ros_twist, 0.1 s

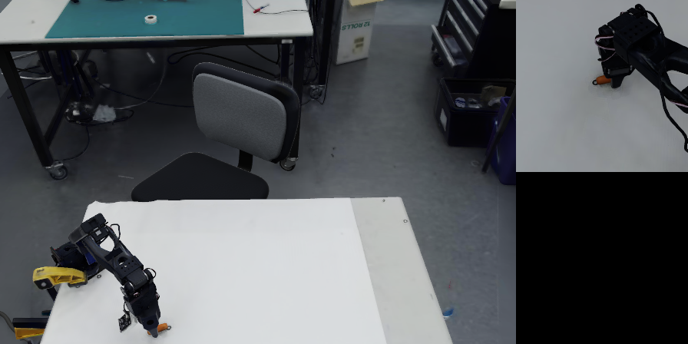R 278 -10 20, 12 -4 -99, 87 -47 12, 27. Camera 807 -232 949, -51 54 -67, 73 69 -1

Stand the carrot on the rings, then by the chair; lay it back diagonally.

twist: {linear: {x: -0.014, y: 0.006, z: -0.006}, angular: {x: 0.00, y: 0.10, z: 0.00}}
gripper: {position: 0.014}
